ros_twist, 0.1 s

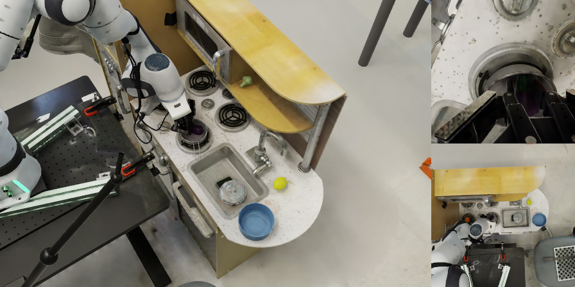R 553 -2 110, 20 -11 -97, 80 60 10, 31. Camera 191 -794 1363, 28 46 -84, 86 -51 0

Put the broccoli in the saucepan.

twist: {linear: {x: -0.005, y: 0.000, z: 0.064}, angular: {x: -0.04, y: 0.08, z: -0.01}}
gripper: {position: 0.038}
